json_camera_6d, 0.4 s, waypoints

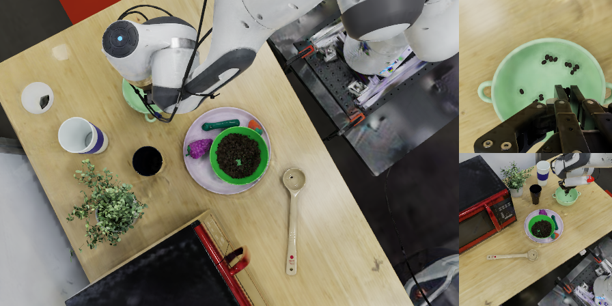R -196 -176 1082, 0 8 100, 5 100 -8, 11. Camera 1169, 0 -8 -100
{"arm": {"position": [-0.196, -0.176, 1.082], "rotation": [0.999, -0.045, 0.002, 0.045, 0.995, -0.085], "gripper": 0.011}}

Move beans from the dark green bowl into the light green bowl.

{"arm": {"position": [-0.218, -0.175, 1.149], "rotation": [0.994, -0.108, 0.007, 0.109, 0.991, -0.079], "gripper": 0.000}}
